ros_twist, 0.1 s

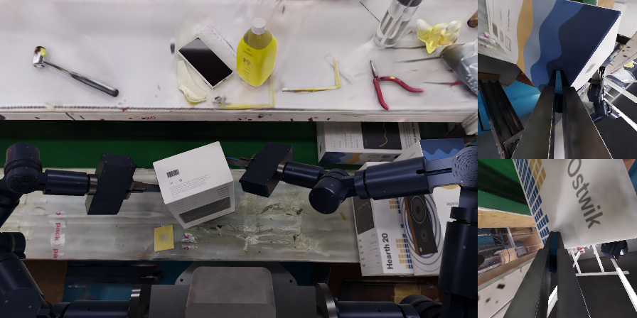R 410 18 371, 34 85 -41, -80 49 35, 0. L 326 215 374, 12 -78 -61, 59 -44 68, 0. Camera 74 -10 1261, 36 0 -93, 0 -100 0

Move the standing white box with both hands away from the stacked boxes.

right_twist: {linear: {x: -0.017, y: 0.058, z: 0.000}, angular: {x: 0.06, y: 0.01, z: 0.02}}
right_gripper: {position: 0.000}
left_twist: {linear: {x: 0.002, y: 0.066, z: 0.000}, angular: {x: 0.00, y: 0.00, z: 0.00}}
left_gripper: {position: 0.000}
